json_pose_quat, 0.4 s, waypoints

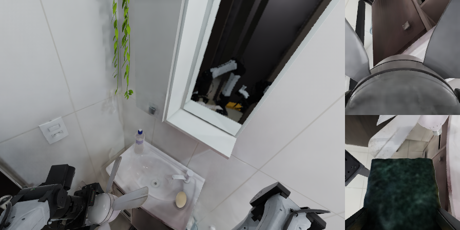R 37 -16 274, 44 35 -83, 66 -75 3, 57. L 264 100 152, 3 -52 -85, 96 -21 17, 93. Camera 48 23 763, 67 -42 -61, -39 -90 19
{"right": {"position": [0.037, -0.016, 0.274], "rotation": [0.088, -0.894, -0.340, -0.277], "gripper": 0.057}, "left": {"position": [0.264, 0.100, 0.152], "rotation": [0.225, 0.764, 0.585, -0.151], "gripper": 0.093}}

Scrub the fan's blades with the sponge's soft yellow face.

{"right": {"position": [0.069, -0.021, 0.311], "rotation": [0.108, -0.910, -0.338, -0.212], "gripper": 0.042}, "left": {"position": [0.267, 0.104, 0.149], "rotation": [0.253, 0.901, 0.344, -0.073], "gripper": 0.074}}
